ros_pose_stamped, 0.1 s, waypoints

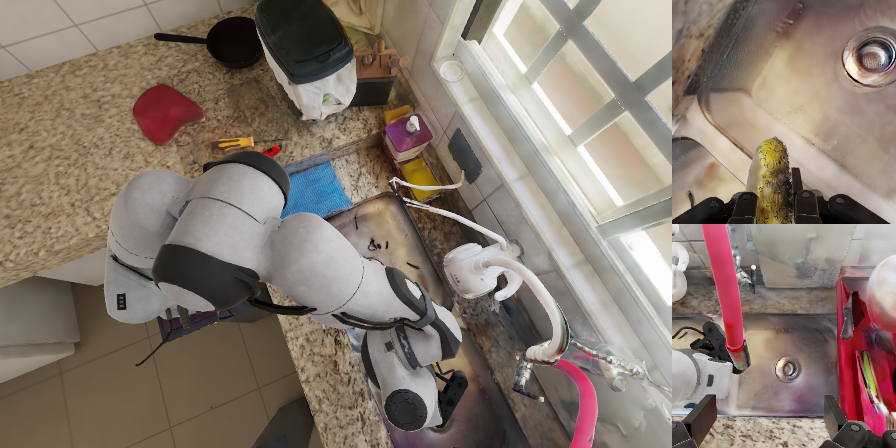R 355 -330 394, 49 2 -87, 1 -100 -2, 88. L 472 -150 45, 34 0 -94, -77 -57 -29, 23. Camera 296 9 978, 11 27 -95, 92 -39 0
right_pose: {position: {x: 0.3546, y: -0.3301, z: 0.3943}, orientation: {x: -0.967, y: -0.001, z: -0.255, w: 0.011}}
right_gripper: {position: 0.0881}
left_pose: {position: {x: 0.4716, y: -0.1498, z: 0.0454}, orientation: {x: -0.872, y: 0.457, z: -0.154, w: 0.083}}
left_gripper: {position: 0.0228}

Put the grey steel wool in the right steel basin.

left_pose: {position: {x: 0.4784, y: -0.1783, z: 0.0266}, orientation: {x: -0.827, y: 0.529, z: -0.164, w: 0.101}}
left_gripper: {position: 0.0004}
